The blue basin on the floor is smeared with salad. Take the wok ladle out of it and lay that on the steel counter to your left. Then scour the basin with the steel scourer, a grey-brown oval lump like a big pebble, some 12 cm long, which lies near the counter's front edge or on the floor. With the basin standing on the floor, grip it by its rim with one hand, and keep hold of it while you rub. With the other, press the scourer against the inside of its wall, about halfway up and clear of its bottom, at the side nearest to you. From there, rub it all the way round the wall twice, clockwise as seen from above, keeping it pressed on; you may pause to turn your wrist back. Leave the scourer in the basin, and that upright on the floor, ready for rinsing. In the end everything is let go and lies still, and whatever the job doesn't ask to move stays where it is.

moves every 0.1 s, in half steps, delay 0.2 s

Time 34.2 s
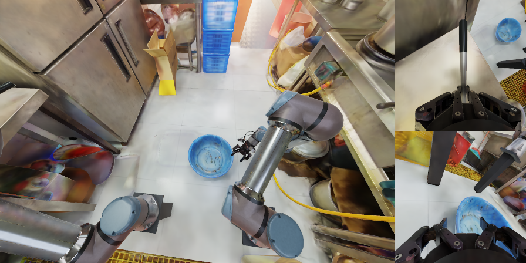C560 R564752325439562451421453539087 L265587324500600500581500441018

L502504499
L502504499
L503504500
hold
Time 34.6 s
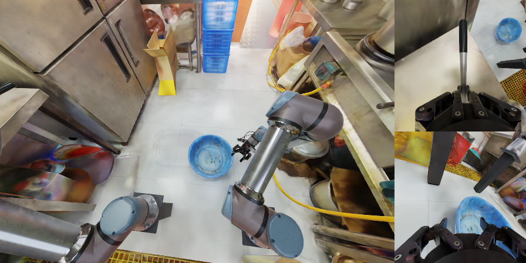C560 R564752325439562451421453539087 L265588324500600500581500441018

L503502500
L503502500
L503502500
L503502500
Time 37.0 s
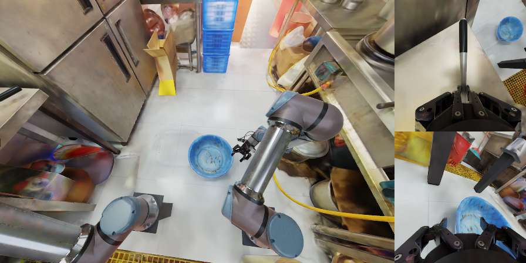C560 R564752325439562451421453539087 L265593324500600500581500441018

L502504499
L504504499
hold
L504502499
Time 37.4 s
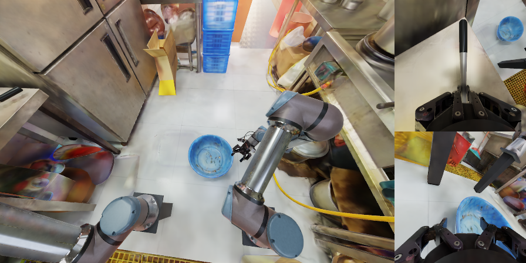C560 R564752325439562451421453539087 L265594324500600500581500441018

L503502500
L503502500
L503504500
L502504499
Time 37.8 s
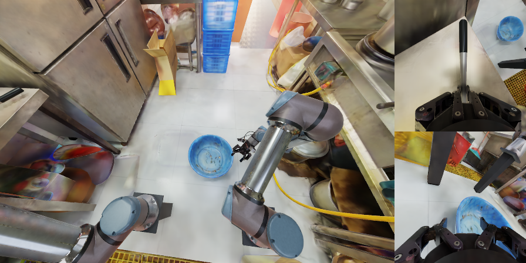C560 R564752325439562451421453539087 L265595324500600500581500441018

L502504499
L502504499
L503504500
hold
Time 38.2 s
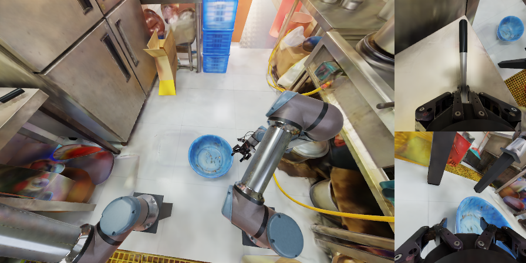C560 R564752325439562451421453539087 L265596324500600500581500441018

L503502500
L503502500
L503502500
L503502500
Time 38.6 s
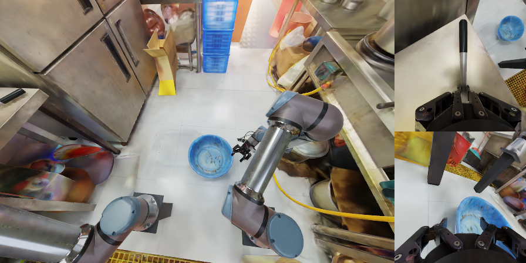C560 R564752325439562451421453539087 L265596324500600500581500441018

L502504499
L502504499
L502504499
L503504500
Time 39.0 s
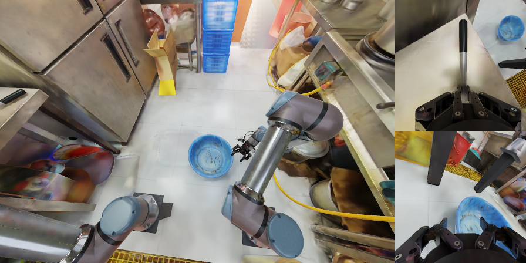C560 R564752325439562451421453539087 L265597324500600500581500441018

L504504499
L504504499
L504504499
L503506500
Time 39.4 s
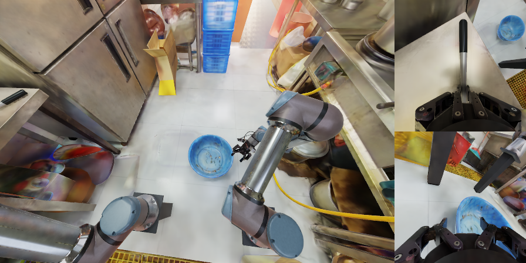C560 R564752325439562451421453539087 L265598324500600500581500441018

L500500500
hold
L500498500
hold
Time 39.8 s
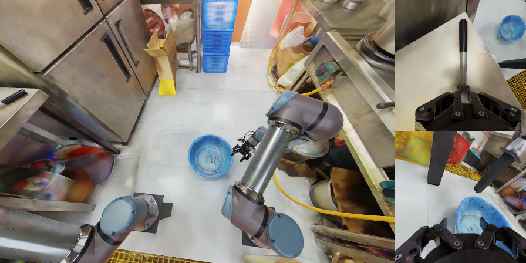C560 R564752325439562451421453539087 L265598324500600500581501441018

L500498500500500500526
L500498500500500500526
L502498499500500500526
L502498499500500500526
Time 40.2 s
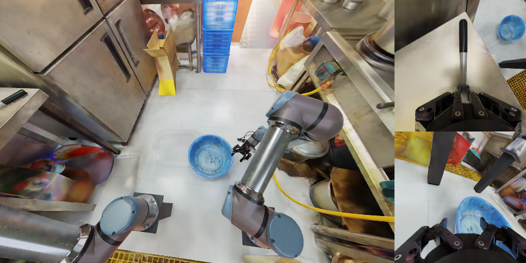C560 R564752325439562451421453539087 L265598324500600500581500441018

L502500499500500500515
hold
hold
hold
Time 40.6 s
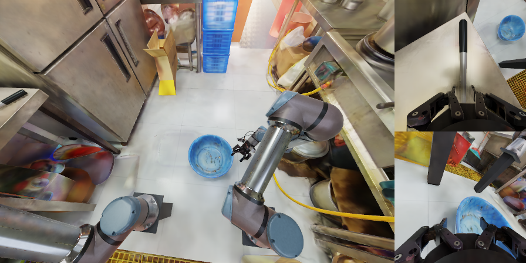C560 R564752325439562451421453539087 L265598324500600500581500441044

hold
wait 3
L500464500500500500506
L500430500500500500506
L514398499500500500526
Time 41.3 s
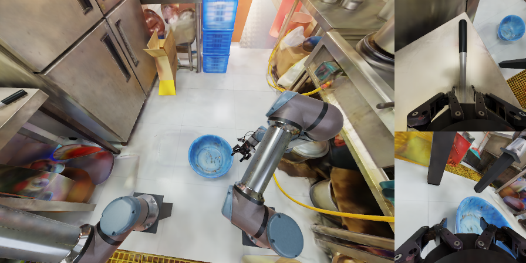C560 R564752325439562451421453539087 L265598324500600500581500441044

L529380498500500500526
L559380495500500500538
L584384494500500500537
L572416495499500498521
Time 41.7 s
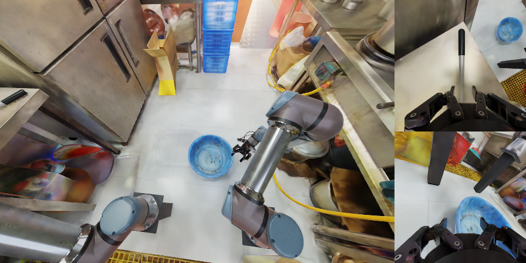C560 R564752325439562451421453539087 L267585323499600501581501441066

L555440496500500500517
L533466497
L517484499
L510492500
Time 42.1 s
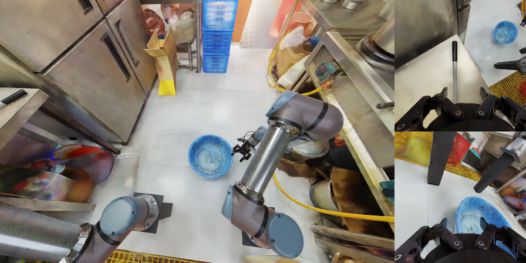C560 R564752325439562451421453539087 L275575323500600500581500442087

L506498501
hold
hold
hold
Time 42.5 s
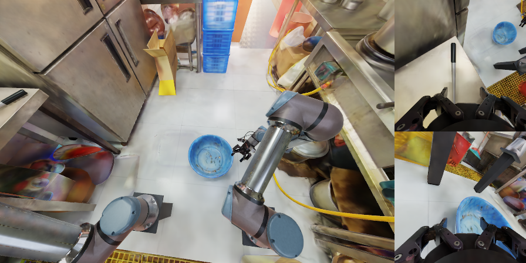C560 R564752325439562451421453539087 L276574323500600500581501441087

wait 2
L498500497498502501500
L493500488496506505500
L488502471493512513500
L483504452487520520500
L482506431482526529500
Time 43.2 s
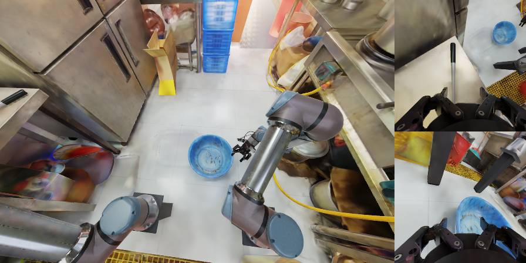C560 R564752325439562451421453539087 L276574322499600499580501440087

L482510411477532536500
L485514393472536539500
L489518377469538542500
L496522367465538542500
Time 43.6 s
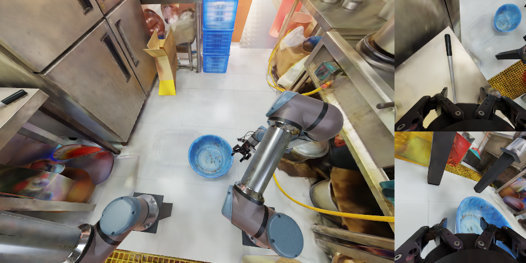C560 R564752325439562451421453539087 L274575313486599493573505431087

L505526360462538542500
L511528357461534541500
L518530363462532536500
L522528375466526531500
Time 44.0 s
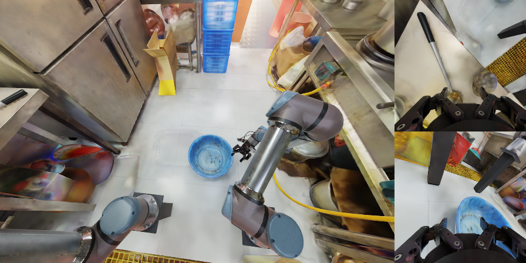C560 R564752325439562451421453539087 L273578297467593482560506420087

L521524393471522525500
L517520421477516520500
L513512447484510512500
L507508470490506507500
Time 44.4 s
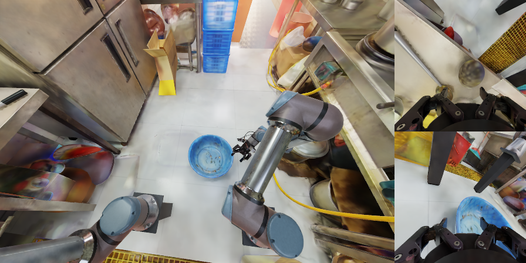C560 R564752325439562451421453539087 L276581283453585475550502413087

L503504485495502504500
L501502492
hold
hold
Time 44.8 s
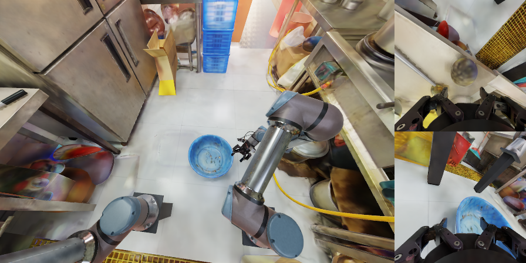C560 R564752325439562451421453539087 L276582279450582472548500412087

hold
hold
R498512497500500500492 L500504503496502498500
R494522495500500500492 L501510504491504495500
R491530492500500500492 L501514504487506493500
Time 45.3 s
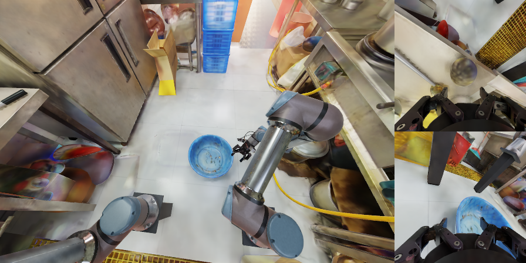C560 R564752325439562451421453539087 L276582279450582472548500412087

R487538490 L502522506481508489500
R485540491500500500487 L503526508479510489500
R484540489500500500491 L503528508476512488500
R488532491500500500491 L502524506480510490500
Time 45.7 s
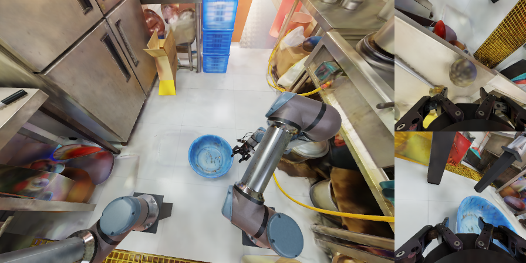C560 R563756324439562451421453539080 L277584279452582469546493411087

R488530491500500500484 L502524506484508492500
R488528491500500500488 L501526504488506494500
R488528491500500500493 L501526502491504495500
R488526491500500500493 L501528502492504496500
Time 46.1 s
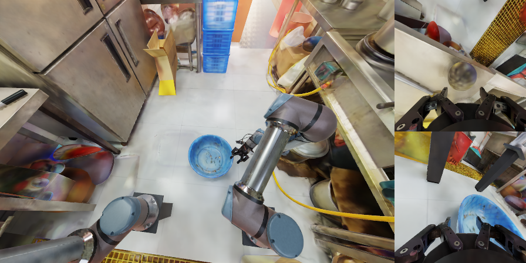C560 R562760323439562451421453539071 L277587280453581464542484411087

R490522493 L503524500493502498500
R490520493500500500495 L502522499
R490518493500500500495 L502520499
R490518493500500500495 L502520499
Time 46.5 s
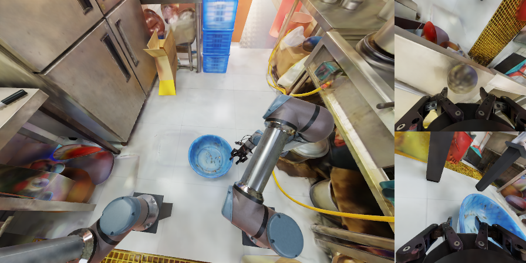C560 R561762322439563451421453539063 L277589280454580462540481411087

R490516493 L502520499
R490514493 L502518499
R491514492 L502516499
R491512492 L502514499
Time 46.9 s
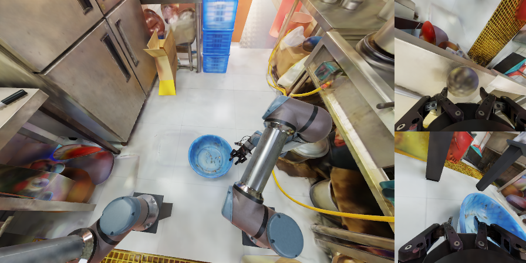C560 R560764322439563451421453538058 L277592279454580461540480411087

R492510493 L500510500
R494510495 L500510500
R494508495 L500508500
R494508495 L500508500
